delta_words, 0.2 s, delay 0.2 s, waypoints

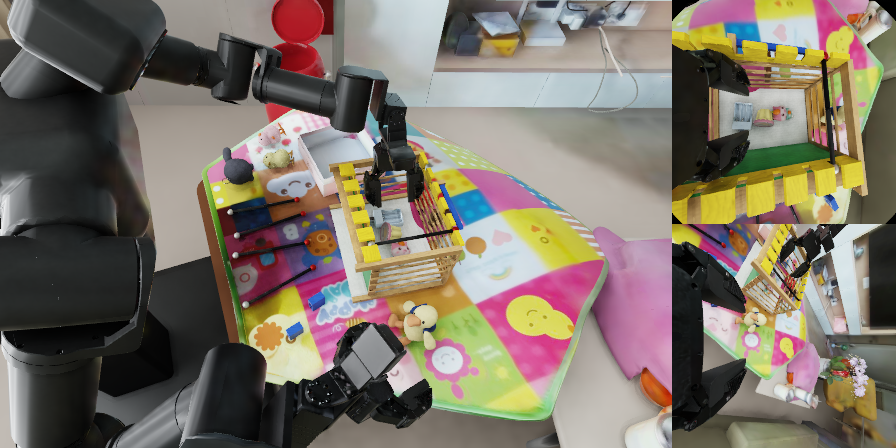R 123 676 194, 66 60 46, 58 -1 -81, 82. L 148 807 605, 13 94 -32, -99 8 -15, 67. Camera 915, 0 83 56, 100 0 0

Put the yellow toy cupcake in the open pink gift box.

L left 2 down 22 near 9 ccw 1 open 1
